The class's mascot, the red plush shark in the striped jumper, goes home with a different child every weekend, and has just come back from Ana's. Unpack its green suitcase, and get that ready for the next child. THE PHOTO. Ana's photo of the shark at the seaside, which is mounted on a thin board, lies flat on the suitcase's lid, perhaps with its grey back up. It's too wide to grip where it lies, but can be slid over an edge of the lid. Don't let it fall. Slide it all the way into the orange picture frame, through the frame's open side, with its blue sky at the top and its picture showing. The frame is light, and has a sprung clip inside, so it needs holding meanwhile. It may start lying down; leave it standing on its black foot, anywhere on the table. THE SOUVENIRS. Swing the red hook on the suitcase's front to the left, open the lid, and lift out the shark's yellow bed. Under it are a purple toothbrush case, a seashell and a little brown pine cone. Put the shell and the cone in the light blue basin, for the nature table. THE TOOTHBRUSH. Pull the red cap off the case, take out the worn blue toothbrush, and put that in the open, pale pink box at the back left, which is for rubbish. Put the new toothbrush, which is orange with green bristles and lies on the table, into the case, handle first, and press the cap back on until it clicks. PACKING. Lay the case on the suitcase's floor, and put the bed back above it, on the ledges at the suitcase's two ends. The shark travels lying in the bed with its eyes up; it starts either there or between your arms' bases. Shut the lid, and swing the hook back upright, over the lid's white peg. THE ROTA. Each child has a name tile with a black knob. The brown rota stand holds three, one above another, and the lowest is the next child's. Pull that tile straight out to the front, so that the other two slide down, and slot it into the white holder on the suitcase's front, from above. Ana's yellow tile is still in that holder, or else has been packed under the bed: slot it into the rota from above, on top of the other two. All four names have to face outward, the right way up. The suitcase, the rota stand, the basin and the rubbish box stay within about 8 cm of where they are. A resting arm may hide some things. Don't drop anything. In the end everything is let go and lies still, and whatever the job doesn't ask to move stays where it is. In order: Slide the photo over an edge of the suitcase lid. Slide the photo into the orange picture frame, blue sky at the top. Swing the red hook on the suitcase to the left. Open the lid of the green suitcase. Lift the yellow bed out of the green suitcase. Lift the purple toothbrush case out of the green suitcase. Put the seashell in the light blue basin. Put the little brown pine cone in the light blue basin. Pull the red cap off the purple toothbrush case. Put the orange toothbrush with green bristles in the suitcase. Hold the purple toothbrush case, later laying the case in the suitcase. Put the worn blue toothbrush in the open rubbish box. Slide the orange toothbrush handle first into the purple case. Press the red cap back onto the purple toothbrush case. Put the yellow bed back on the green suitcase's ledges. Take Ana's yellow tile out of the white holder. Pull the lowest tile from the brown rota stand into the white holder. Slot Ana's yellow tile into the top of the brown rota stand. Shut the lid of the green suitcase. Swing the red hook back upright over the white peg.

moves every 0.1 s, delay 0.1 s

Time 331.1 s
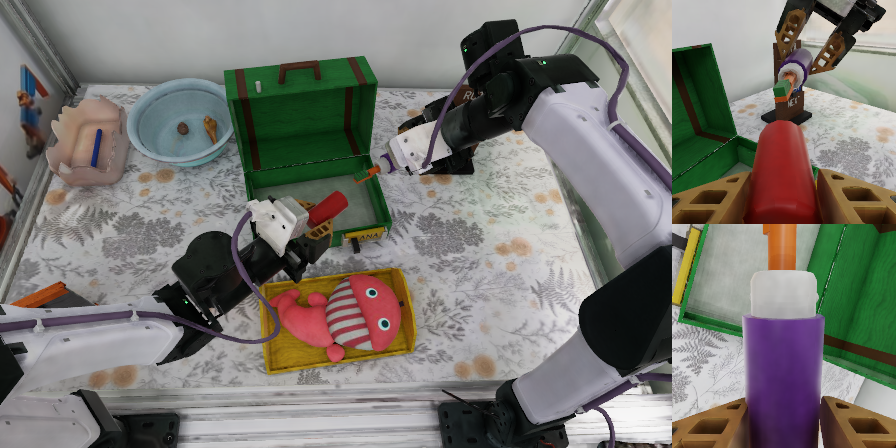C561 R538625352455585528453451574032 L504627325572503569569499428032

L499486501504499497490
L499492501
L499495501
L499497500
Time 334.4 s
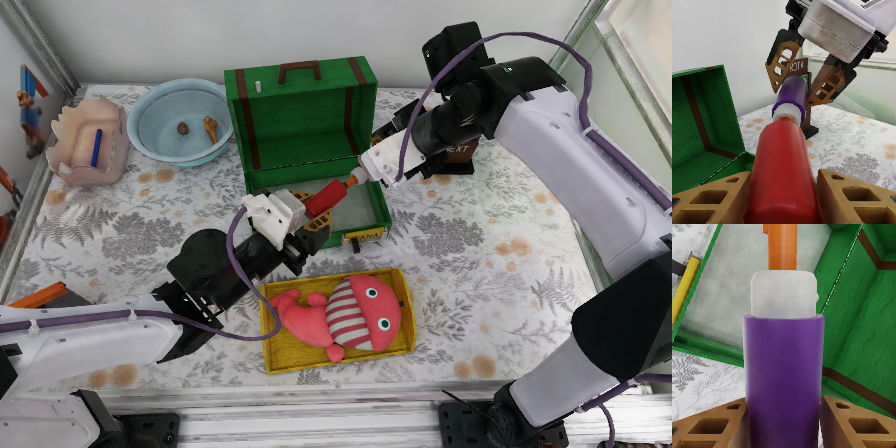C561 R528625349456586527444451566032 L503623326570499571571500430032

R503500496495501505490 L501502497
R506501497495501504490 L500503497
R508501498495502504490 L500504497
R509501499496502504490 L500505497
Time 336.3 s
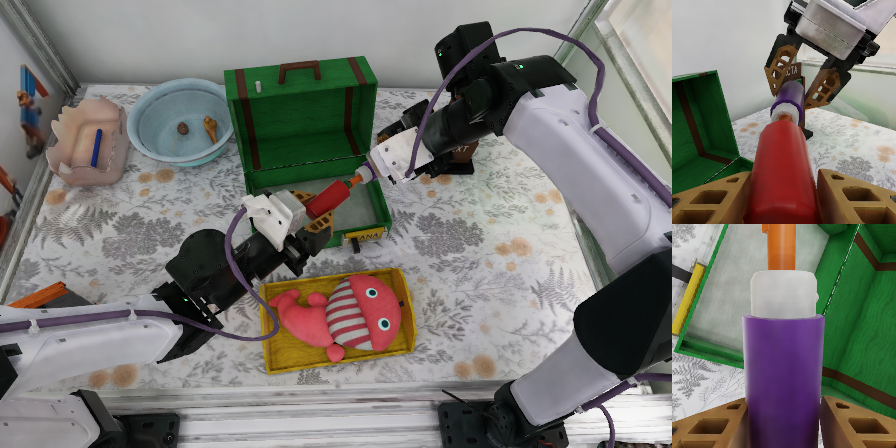C561 R529625348453585524447451569032 L504622325572497569569500428032

L500504501
L500504501
L500503500
hold
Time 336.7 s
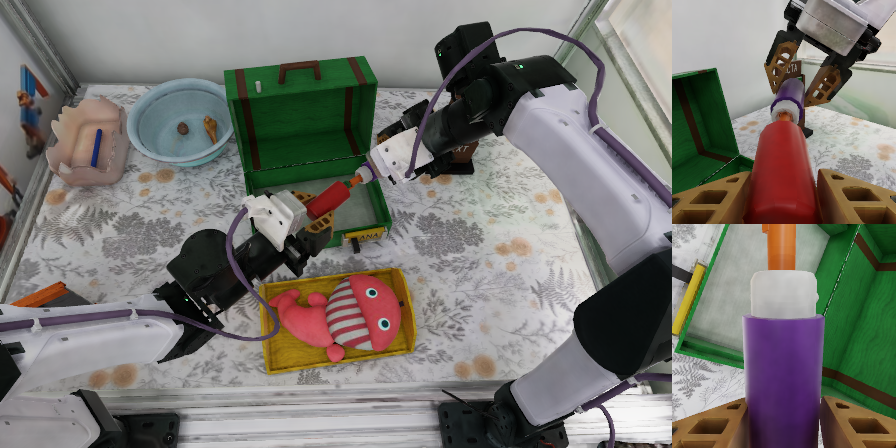C561 R529625348453585524447451569032 L504623326572498569569500428032

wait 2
L498503500
L498505499500501500490
L497504501
L496504502500499500490
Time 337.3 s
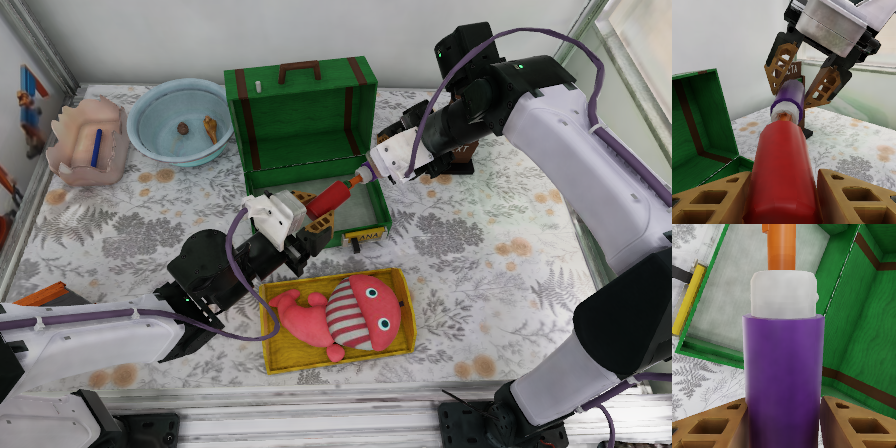C561 R530625348453585523447451570032 L504623326572497569569500428032

L497502502
L498503501
L498503501
L497503501
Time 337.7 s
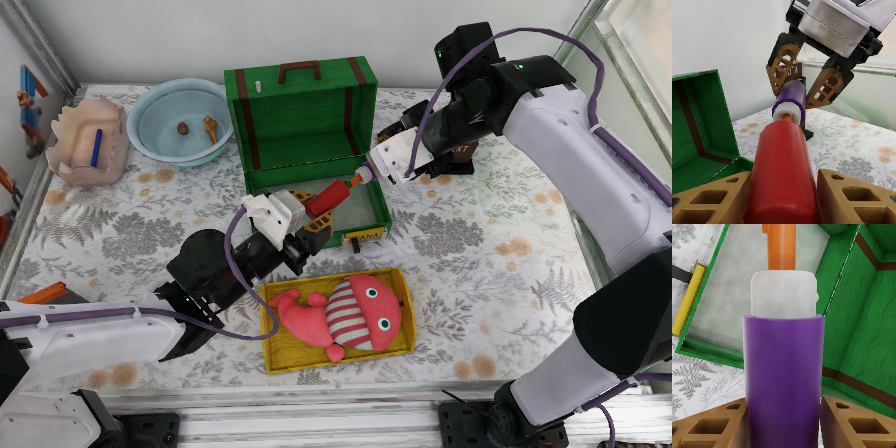C561 R530625348453585523447451570032 L504623326572496569569500428032

L497503501
L497503501
L497503501
L498503501
L498502501
hold
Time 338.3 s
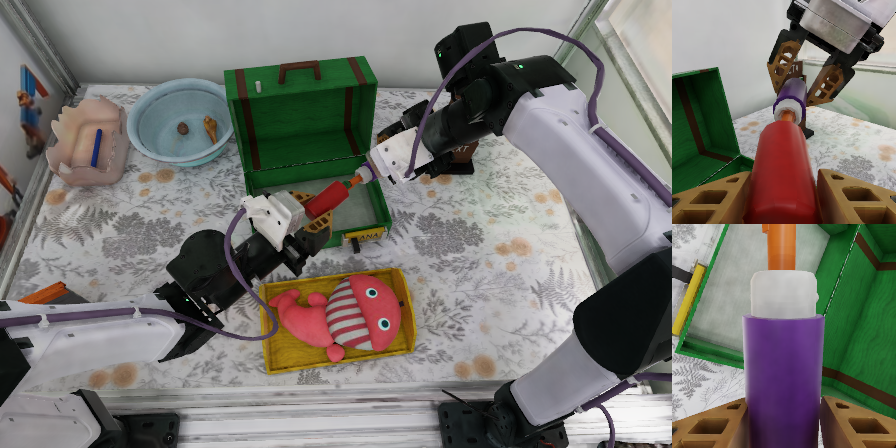C561 R530625348453585523447451570032 L504624326572497569569500428032

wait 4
R494500497500498500490
R489500494500497500490
R486500493500496500490
R486500493500496500490
R487500493500496500490
R488500493500496500490
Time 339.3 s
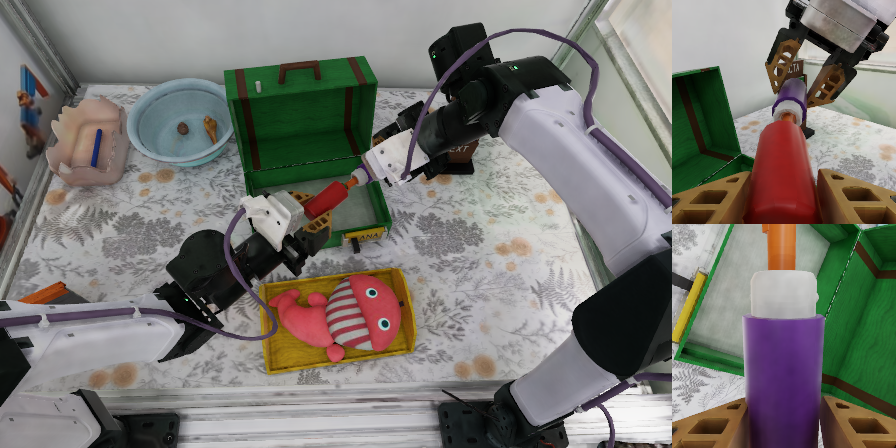C561 R527625347452585522446451568032 L503624326572497569569500428032

R488500493500496500490
R487500493500496500490
R487500492500496500490
R490500494500497500490
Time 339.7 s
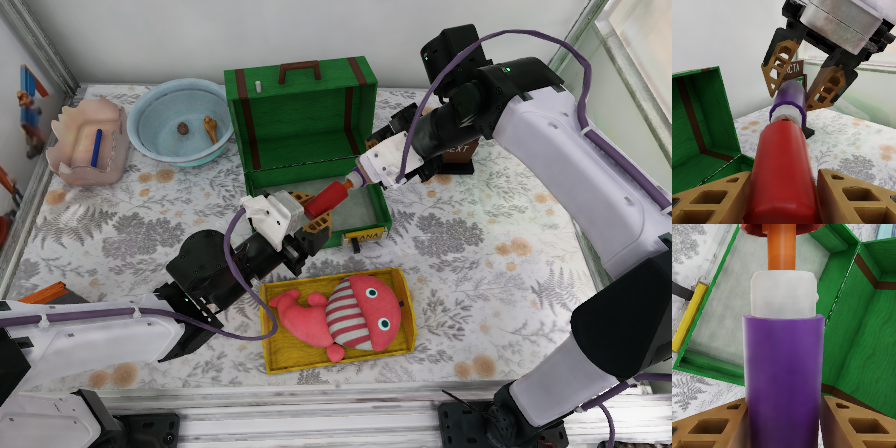C561 R525625346451585521444451567032 L503624326572497569569500428032

R493500496
R495500497
R496500497
R496500497
R495500497
R496500497
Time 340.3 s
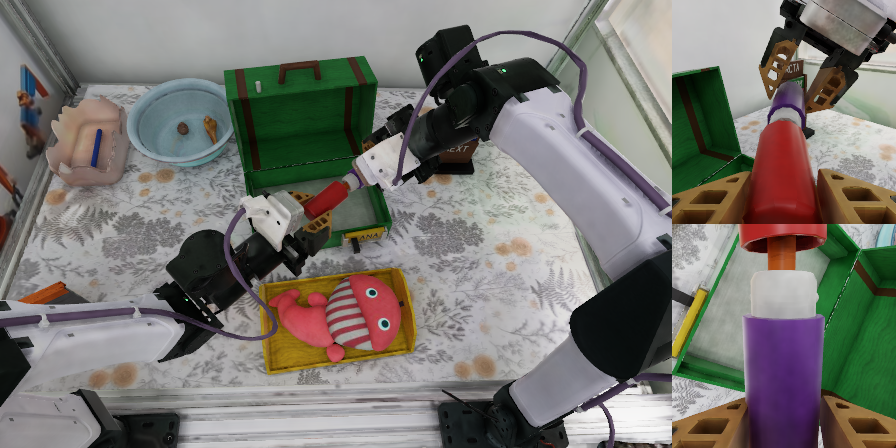C561 R524625345451585520443451566032 L503624326572497569569500428032

R497500498
hold
hold
hold
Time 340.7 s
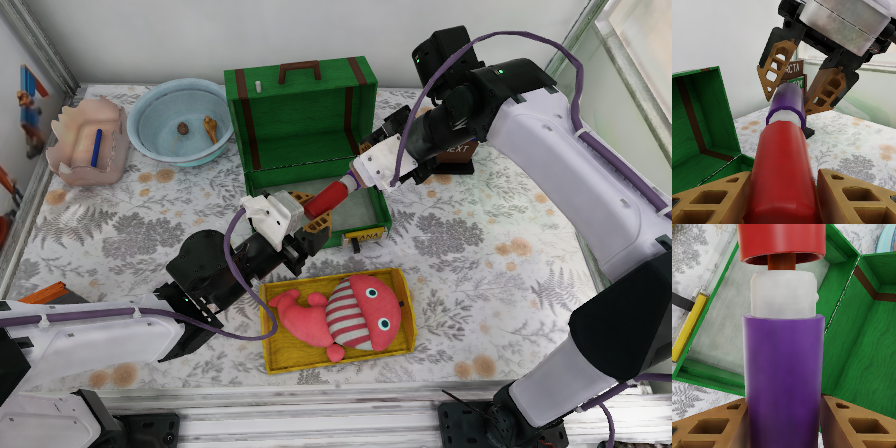C561 R523625344451585520442451566032 L503624326572497569569500428032

R495500497500498500490
R491500494500497500490
R489500493500496500490
R492500495500497500490
R493500495
R494500495500498500490
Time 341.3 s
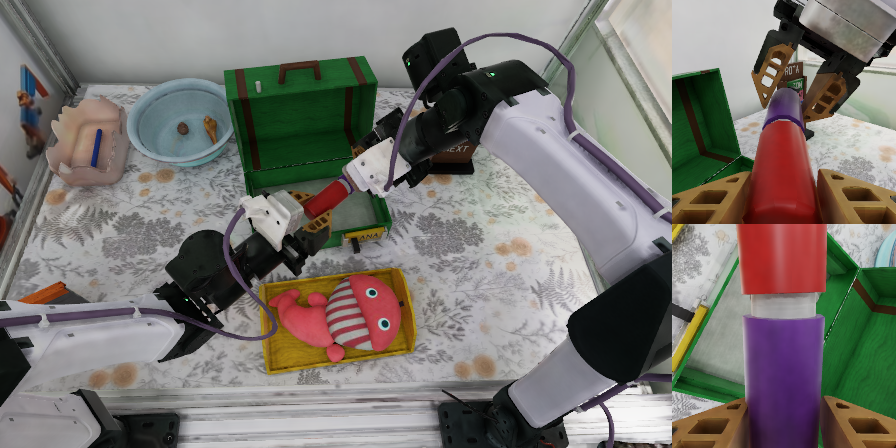C561 R520625343450585518440451564032 L503623326572496569569500428032

R492500495500497500490
R490501493500496500490
R489500492500496500490
R489500492500496501490
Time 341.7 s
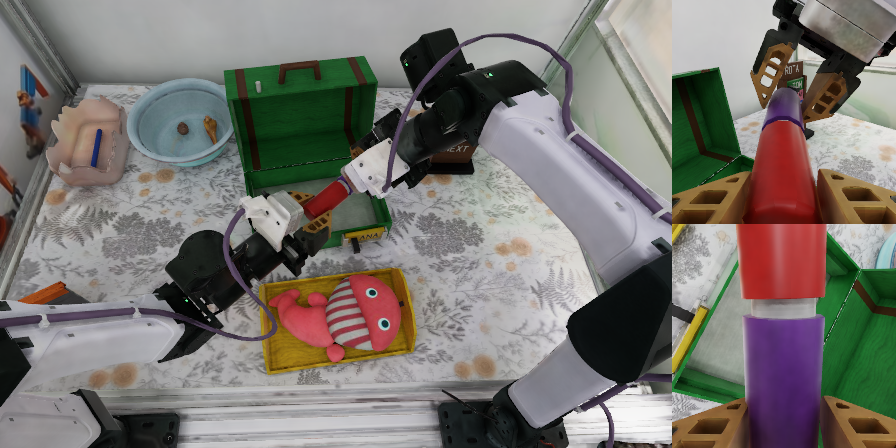C561 R519625342451585518440452563032 L503624326572497569569500428032

R492500494500497501490
R494500496
R494500496
R494500496
R494500496
R495500496
R495500496
R495500496
R495500496
R495500496 L501500500500500501519
R495500496 L501500500500500501519
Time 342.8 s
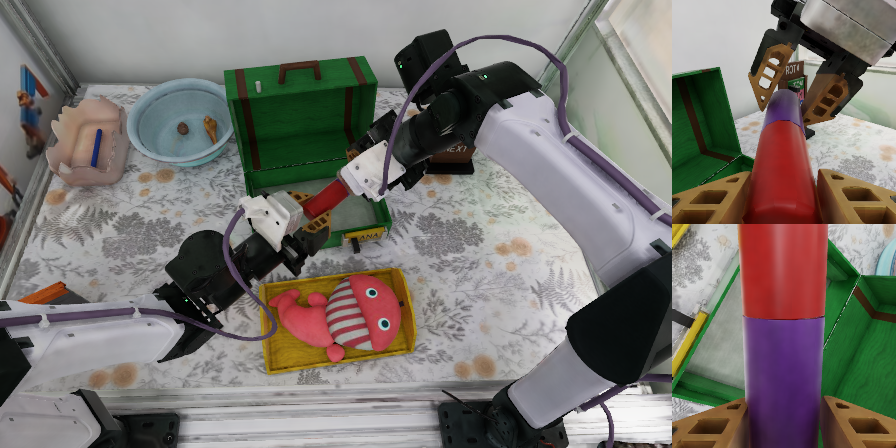C561 R518625342451585518438452562032 L503624326572497569570500428032

R496500496 L501500500500500501516
R504500503
R510500508501503499490 L501498500
R511499508502503498490 L501497500
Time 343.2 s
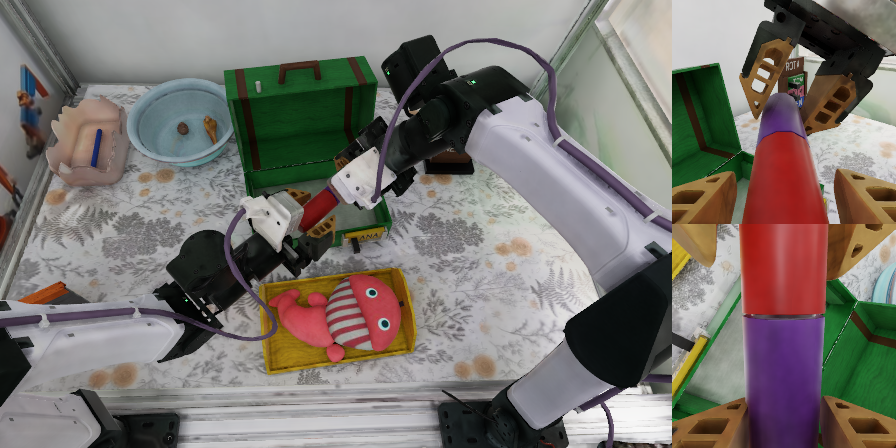C561 R514625338448584513436451560032 L503625326572498570570500428050

R509499507502502498490 L501497500
R505499504 L501497500
R503499503 L499502499499500501500
R502499502 L497507498497500503500
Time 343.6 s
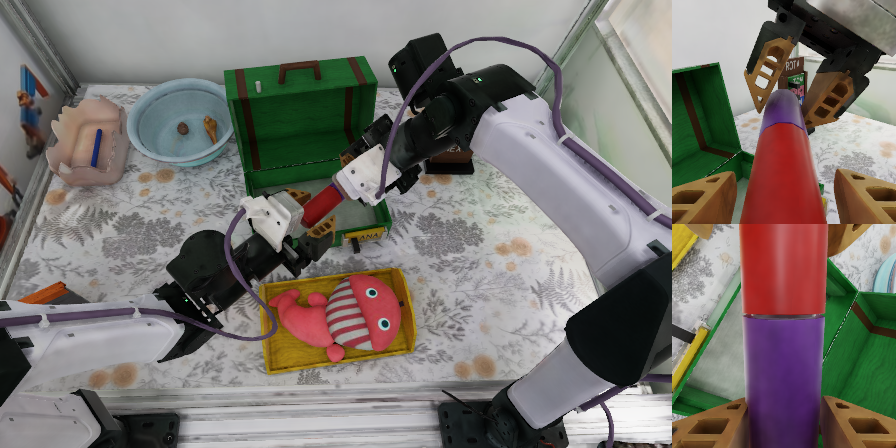C561 R515625339448584515438451561032 L503625326572498570570500428050

R502499502 L486513491495498504500
R502499502 L475516483494497504500
R501499502 L475512483495497502500
R502500502500502499490 L471517484491493503500
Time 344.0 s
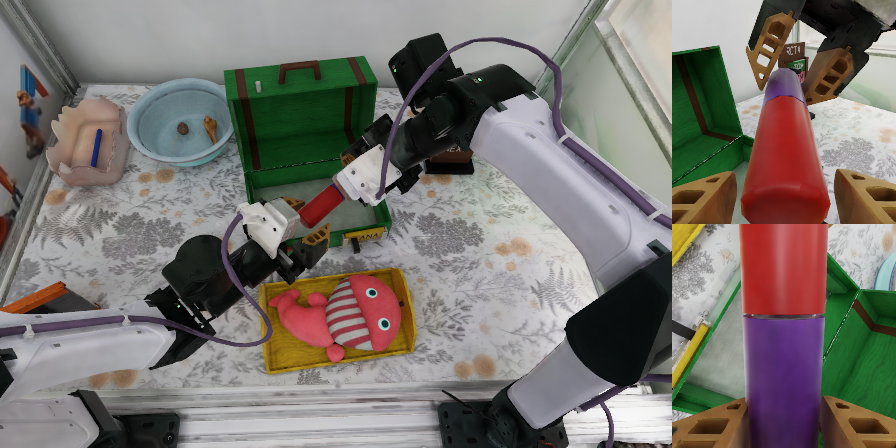C561 R516625340449585515437452561032 L500628323571504570570500429050

R503501503499504498490 L469524486487489504500
R503501502499503498490 L473524488488490503500
R502510506494510497490 L477524490486488504493
R500518509489517497490 L480527490483487505493
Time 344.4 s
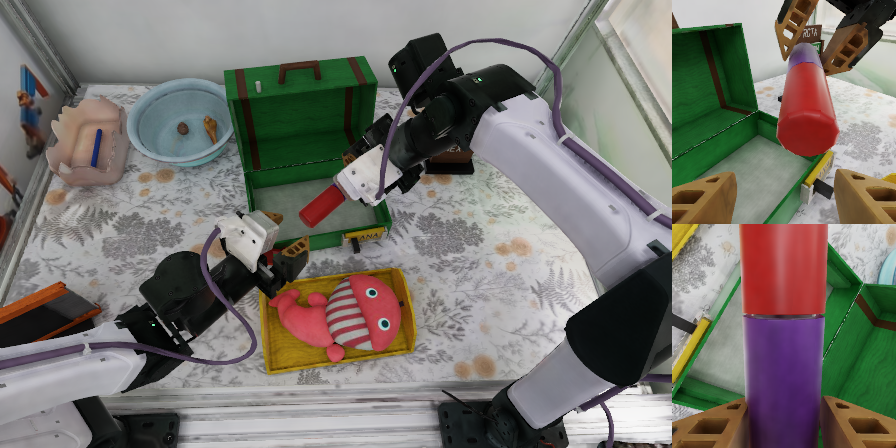C561 R517626340451586517437452561032 L493631320565511575576496435048

R498525511485522495490 L479526489480484506491
R496531512482524494490 L479524490479482506495
R495531511482526494490 L479526493478481508492
R494530507481526494490 L480524494479480509495
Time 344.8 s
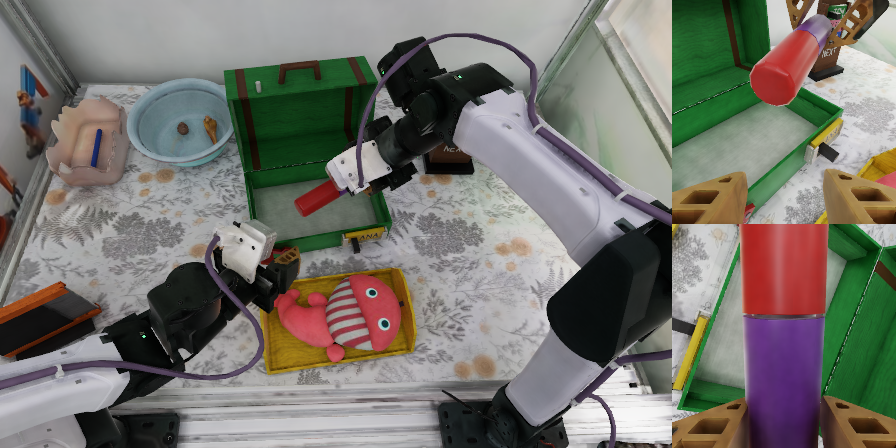C561 R517632345459590516448462577032 L489637316555528578583491445037

R494530504481526494490 L479523493479479510493
R494531504481526494490 L478523490480479510495
R495533502481526493490 L476520488481478510495
R496534501481525493490 L475519486481478510500
